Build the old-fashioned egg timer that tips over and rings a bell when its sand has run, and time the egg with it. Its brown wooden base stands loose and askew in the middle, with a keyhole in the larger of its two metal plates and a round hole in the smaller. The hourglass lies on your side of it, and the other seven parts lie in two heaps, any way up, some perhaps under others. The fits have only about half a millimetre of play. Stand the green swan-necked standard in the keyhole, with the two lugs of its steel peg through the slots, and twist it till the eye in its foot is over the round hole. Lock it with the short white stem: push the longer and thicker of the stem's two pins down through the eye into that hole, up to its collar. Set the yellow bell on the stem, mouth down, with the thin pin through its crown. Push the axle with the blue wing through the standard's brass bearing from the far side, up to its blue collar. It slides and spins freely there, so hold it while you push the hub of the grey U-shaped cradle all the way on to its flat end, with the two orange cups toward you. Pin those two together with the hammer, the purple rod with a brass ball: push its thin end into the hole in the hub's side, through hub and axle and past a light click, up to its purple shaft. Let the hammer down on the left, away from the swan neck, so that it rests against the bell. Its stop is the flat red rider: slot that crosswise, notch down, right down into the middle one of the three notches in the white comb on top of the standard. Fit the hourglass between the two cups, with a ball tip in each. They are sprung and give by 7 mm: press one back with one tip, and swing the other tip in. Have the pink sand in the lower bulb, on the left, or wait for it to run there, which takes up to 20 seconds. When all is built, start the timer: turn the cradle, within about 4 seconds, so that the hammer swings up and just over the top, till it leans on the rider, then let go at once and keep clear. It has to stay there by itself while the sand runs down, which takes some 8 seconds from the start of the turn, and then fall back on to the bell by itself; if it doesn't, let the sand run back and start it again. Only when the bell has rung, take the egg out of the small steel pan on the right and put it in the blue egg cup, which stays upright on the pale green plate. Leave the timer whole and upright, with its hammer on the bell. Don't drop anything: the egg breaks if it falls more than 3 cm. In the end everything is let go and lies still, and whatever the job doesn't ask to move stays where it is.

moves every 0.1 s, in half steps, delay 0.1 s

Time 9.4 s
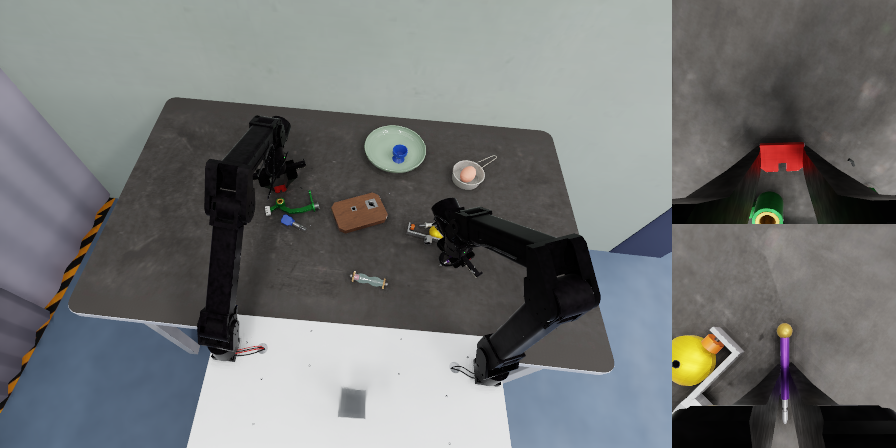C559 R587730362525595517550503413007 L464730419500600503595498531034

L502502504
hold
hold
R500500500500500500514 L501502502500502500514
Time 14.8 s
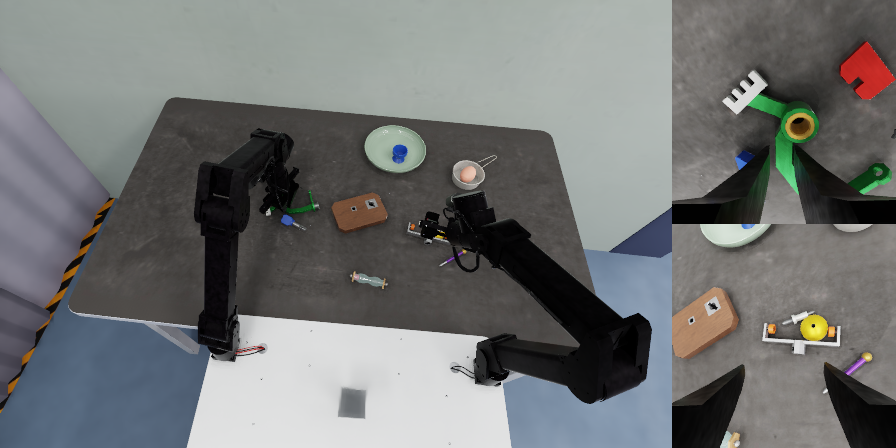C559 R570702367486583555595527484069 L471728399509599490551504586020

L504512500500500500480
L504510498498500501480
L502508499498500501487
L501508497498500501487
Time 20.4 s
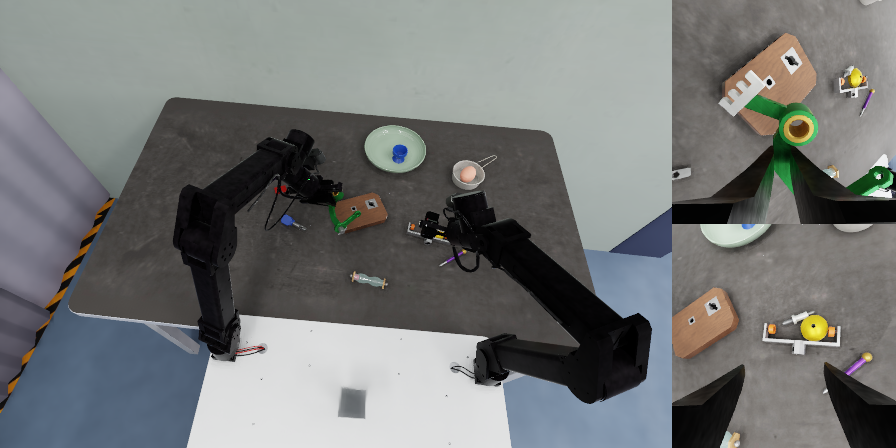C559 R570702367486583555595527484069 L505704386558581502576447462013

L538484487525536482490
L540482486525536482490
L540480486527536481490
L540480486527536481490
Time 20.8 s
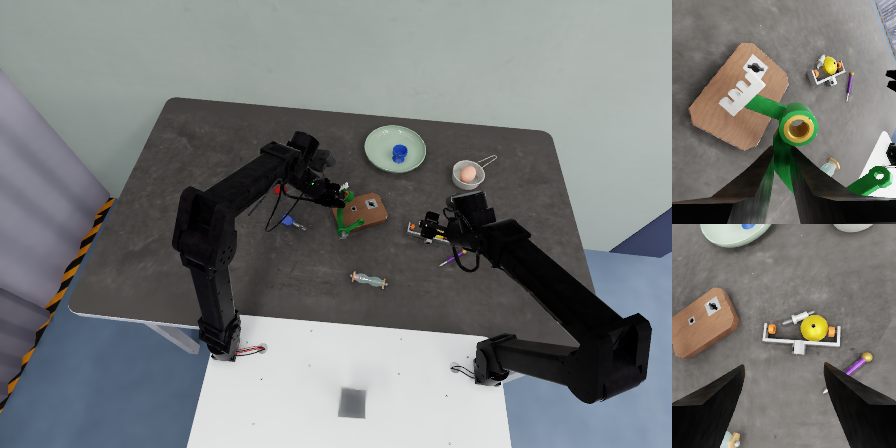C559 R570702367486583555595527484069 L511701384566575501560448440013

L540482486527536481490
L540482486526536479490
L539482484528534478490
L539482484528534478490
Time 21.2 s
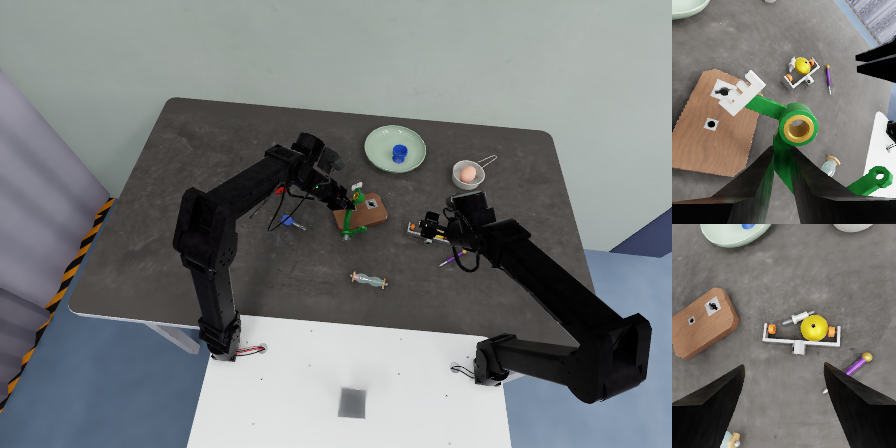C559 R570702367486583555595527484069 L517698382573568498541455421013

R495494503506486499464 L539480484528534480490
R490488502512470501464 L539478484528534480490
R486486504516460501477 L539480484528532480490
R486490502516458501495 L539482484528532478490
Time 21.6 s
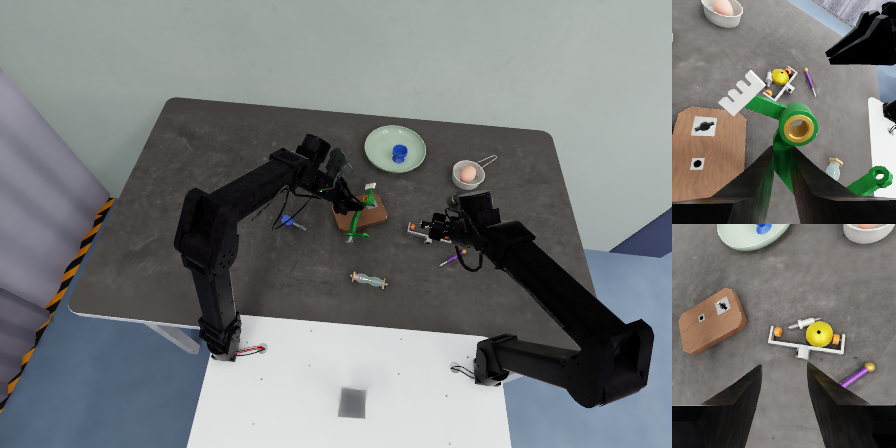C559 R570700367480579557596528495036 L523695380579562495520467408013

R483490501516458501500 L537484485528532478490
R483488501516458501500 L536484483528532478490
R483488501516458501500 L537484481528532478490
R483488501516456501500 L537484481528532478490
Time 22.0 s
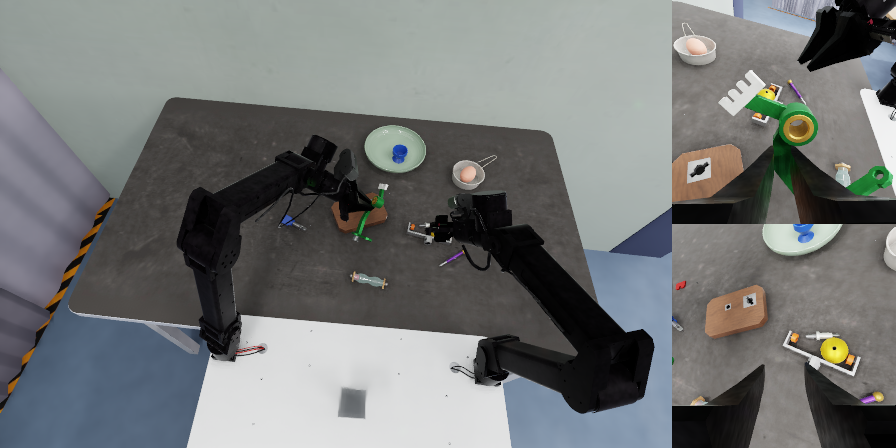C559 R568697368464573558593528522034 L529692378584554491499484401013

R482490499516456501500 L537484481529530478490
R482488499516456501500 L536484483529530478490
R481484502517456503500 L536482483529530478490
R481482502517458503500 L535484481529530478490
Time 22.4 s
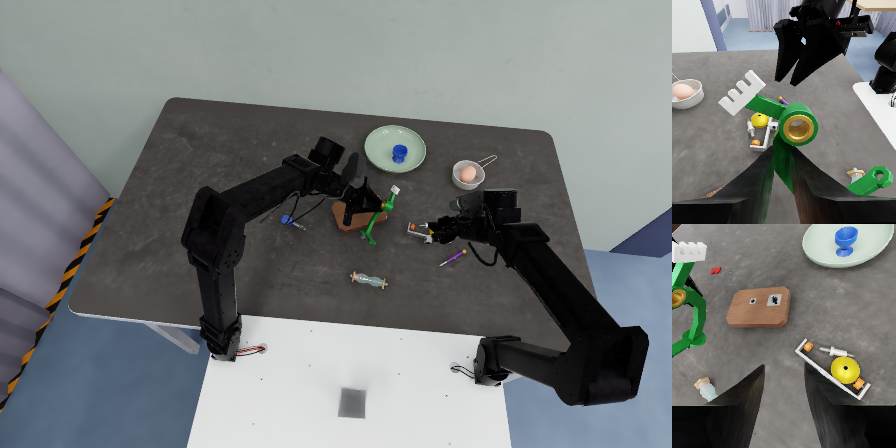C559 R565695369449567553584526547034 L535690375587546485481504402013

R479484498517458503500 L535480481528530476490
R481484498517456503500 L536480483528530476490
R483484497517456503500 L534482482528528476490
R482484495517456503500 L534482482528528476490
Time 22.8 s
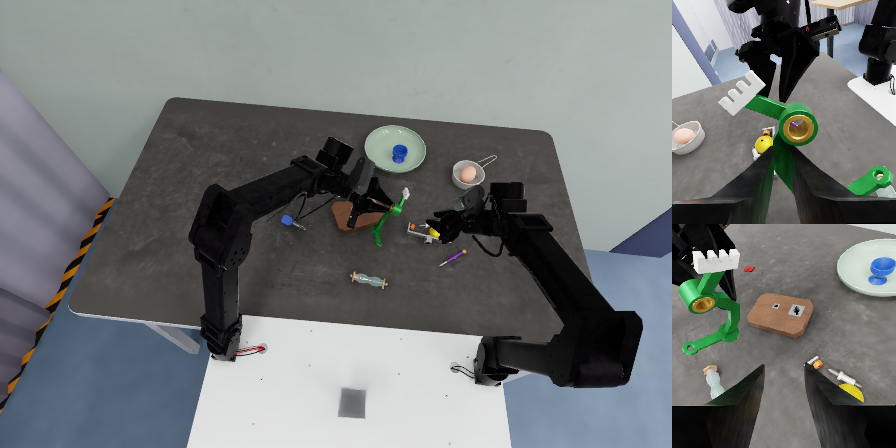C559 R563692370435561546569521569034 L541687373590539478467526409013

R481484493515456504500 L535482481530528475490
R481486493515456504500 L533482480530526475490
R481490493513462505500 L531482481527524477490
R480494494511470504500 L527484483523522478490
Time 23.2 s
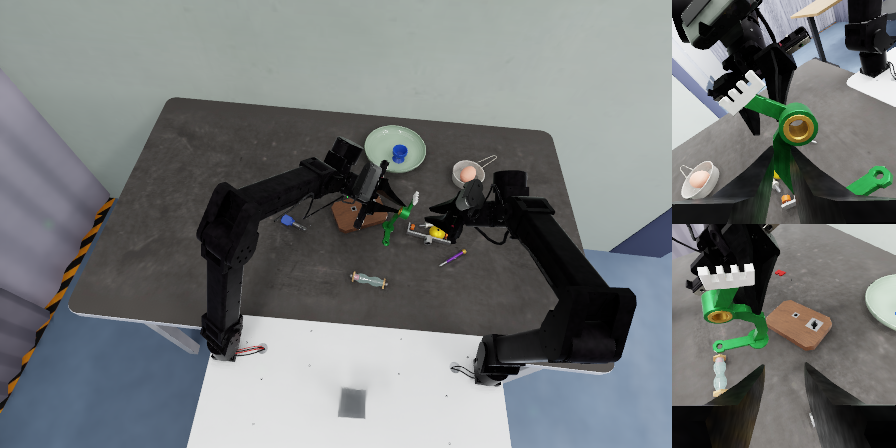C559 R561690371425556534549513586034 L547685371591532472459548422013

R482494495506476504500 L522490485518518483490
R482498495504484505500 L518492487513516485490
R481504493500490504500 L515492489509514487490
R480506496500494504500 L514494487508514490490
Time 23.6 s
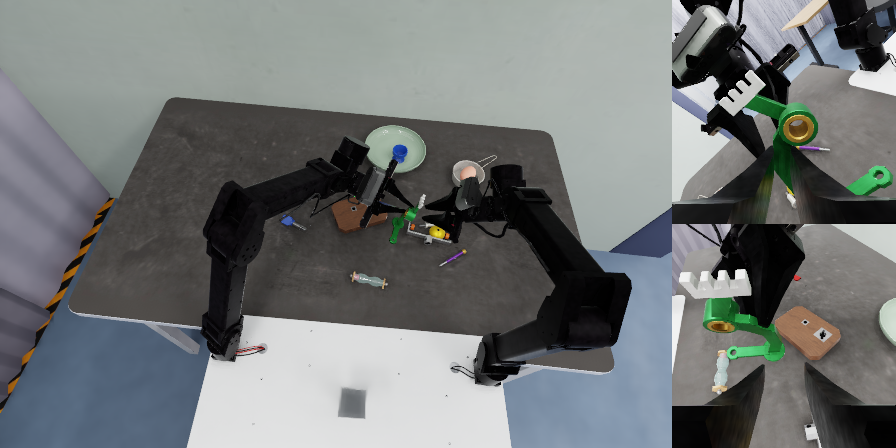C559 R559689371421554528538508592034 L550683369591527467458561433013

R481510498498494505500 L514494487508512490490
R479510498497496503500 L514496487508512490490
R485508496495496504500 L510498489505510491490
R491504495 L505498491502506495490
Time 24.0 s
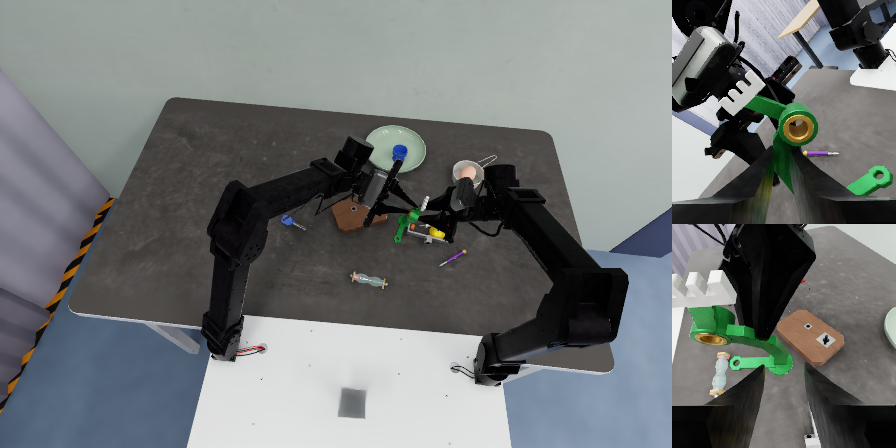C559 R556690372420553526535507593034 L553682368590524464458568440013

R495504494 L503500492
R495502494 L501500493
R495502494 L501500493
R495502494 L501500493
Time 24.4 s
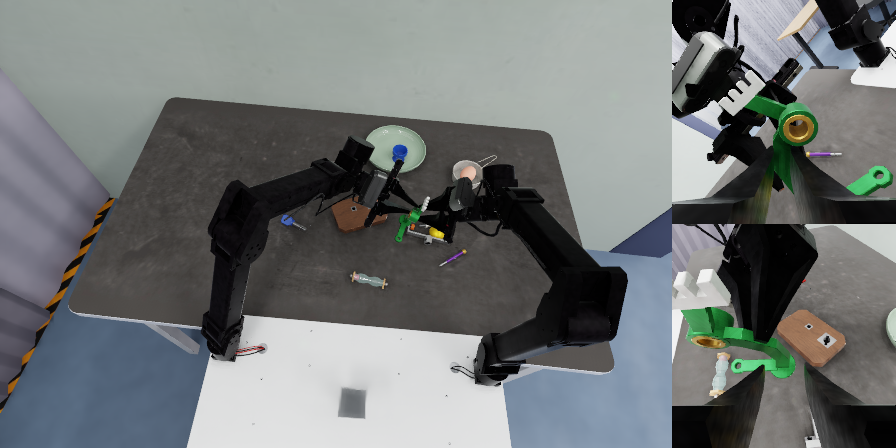C559 R556690372420553526535507593034 L553681368590523464458569441013

R495502494 L502502495
R497502495 L501502497
R498502496
hold
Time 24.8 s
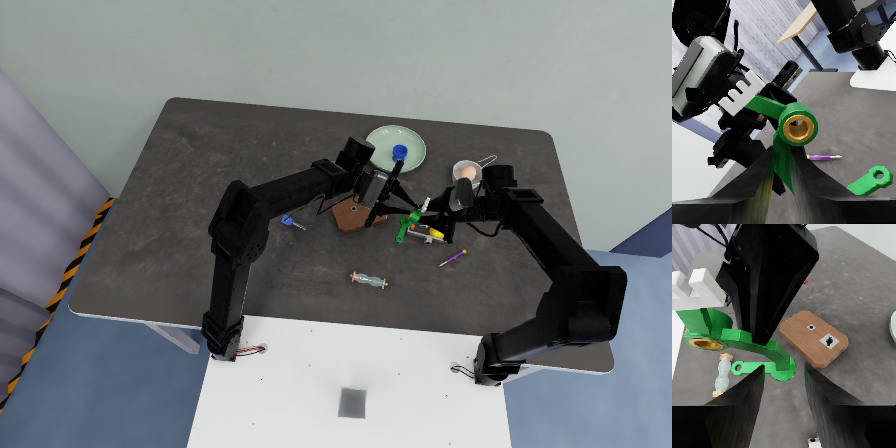C559 R555690372419553525534509593034 L553681368590523462458569441013

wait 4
R492506502
R484512503
R485512507
R491510509
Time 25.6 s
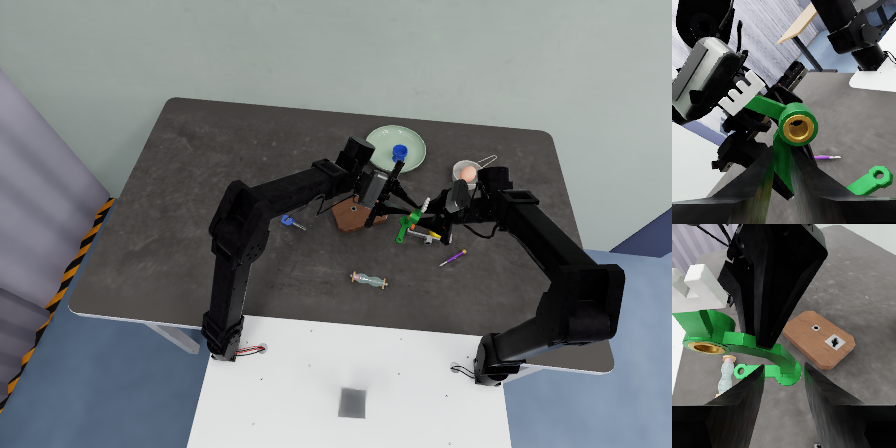C559 R553692371418552523533511594034 L553681368590522462458569441013

R491510509504504498500
R491512509503504497500
R492510510503504497500
R495504509
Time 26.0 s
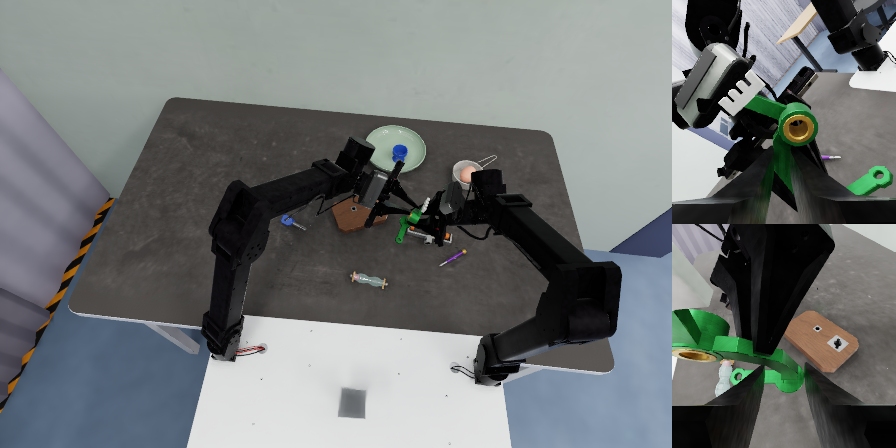C559 R550694371418552524534511593034 L553681368590522462458569441013

R499506507
R499506507
R499504507504502498466
R501502506504502498466
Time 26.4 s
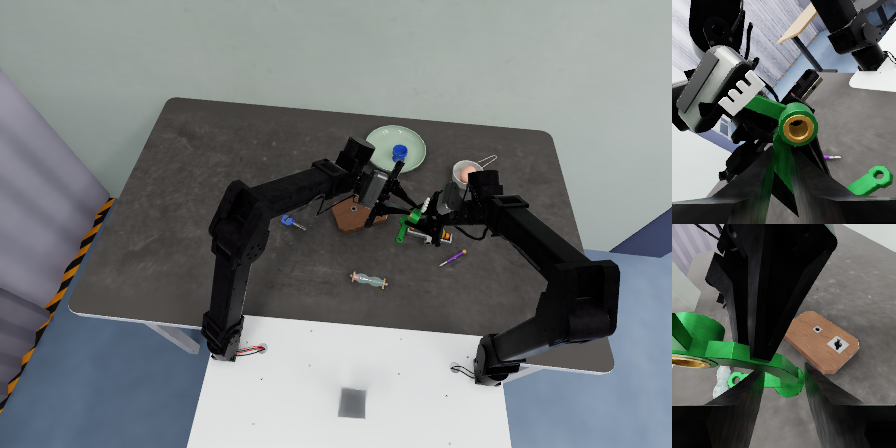C559 R549695372418552524534510593027 L553681367590522462458569441013

R503500505502502499481
R502498504500502500486
R502498504500502500486
R502498504500502500486
R501498502
R501500502
hold
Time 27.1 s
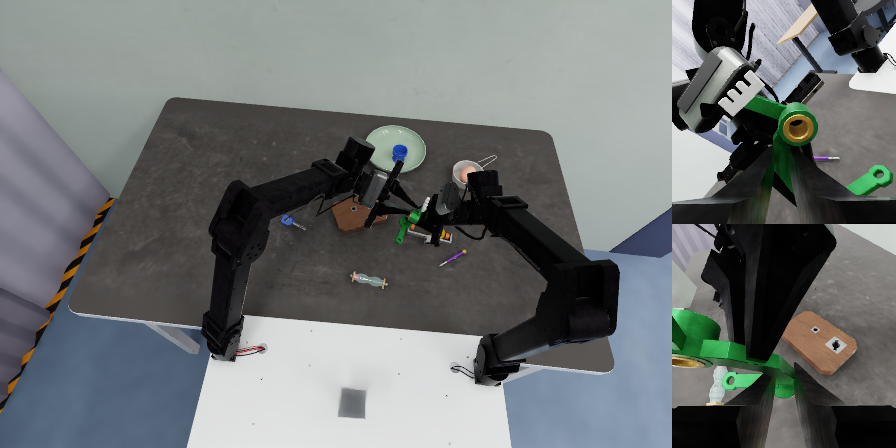C559 R549695372419552525535509593015 L553681368590522462458568440013

hold
hold
L502500499500500500516
L502500499500500500516
L501500497498500501513
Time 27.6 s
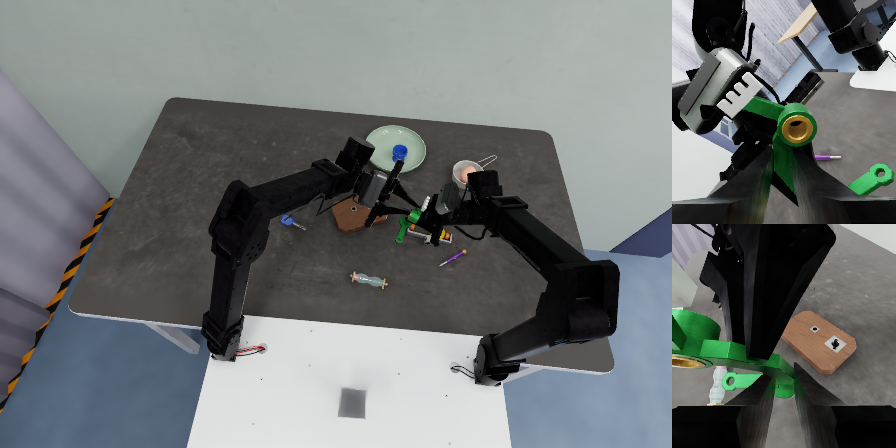C559 R550695372419553526536510593015 L553681368590522462458570442021

hold
hold
hold
hold
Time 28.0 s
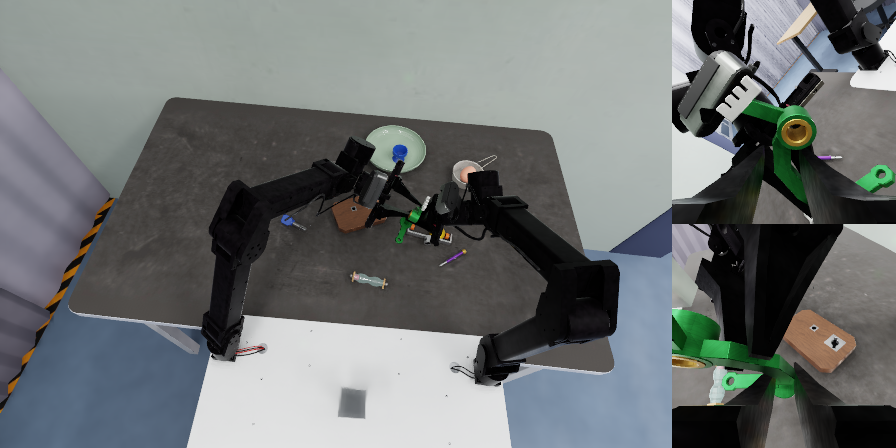C559 R550695373419553526536510593015 L553681367590522462458570442029

L477498508
L455494516
L434496524503494501500
L428502520505488502500
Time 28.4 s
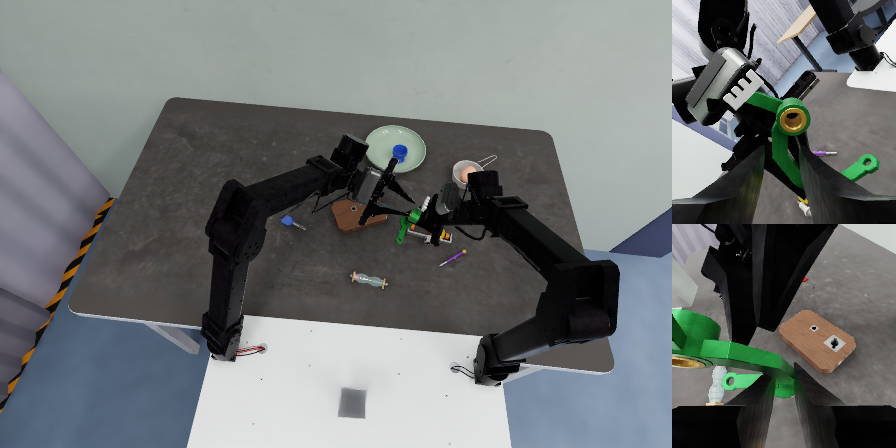C559 R550695373419553526536509593015 L548681370590523463458568440029

R492504512500510500490 L426512517506482504540
R485510525498522501490 L428520516507478506540
R486510533499528498490 L440520517509478505526
R488508536497530499490 L440520519509476505508
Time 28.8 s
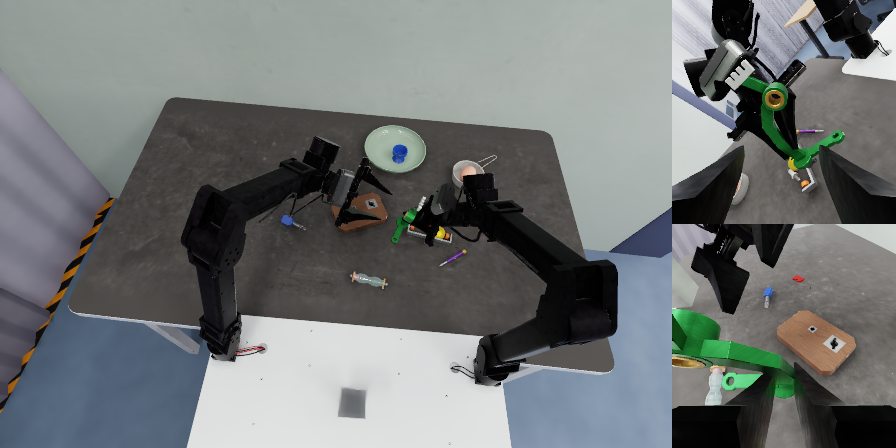C559 R547697374421553530541511590015 L534683372593526474463568437065

R489508538497534499490 L436524519510472507500
R491508537497532499490 L439522520508474507500
R492508539497534499490 L439522520508472507500
R490510540498536501490 L433524518508470507500
